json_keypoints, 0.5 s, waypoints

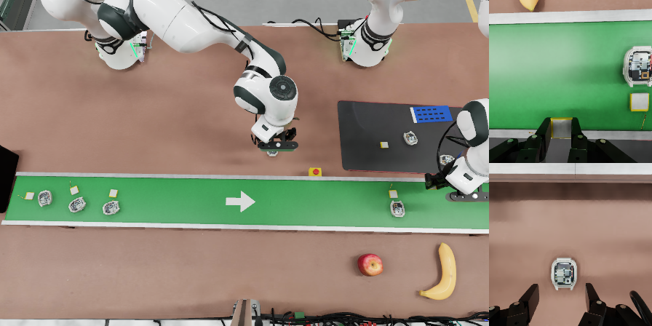R 433 113 76, 0 0 -100, 1 -100 0, 58. L 612 619 132, 2 3 -100, -3 -100 -3, 26. Camera 859 22 1055, -33 -1 -94, 0 100 -2
{"right": {"points": [433.5, 112.5, 196.2, 432.6, 151.9, 76.3, 433.6, 73.6, 76.2]}, "left": {"points": [610.5, 615.3, 252.3, 611.7, 595.4, 131.7, 613.0, 641.8, 133.0]}}

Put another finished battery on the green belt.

{"right": {"points": [433.5, 112.5, 196.1, 432.6, 151.9, 76.2, 433.6, 73.3, 76.1]}, "left": {"points": [627.1, 611.7, 219.8, 626.8, 602.0, 99.8, 626.5, 622.0, 99.8]}}
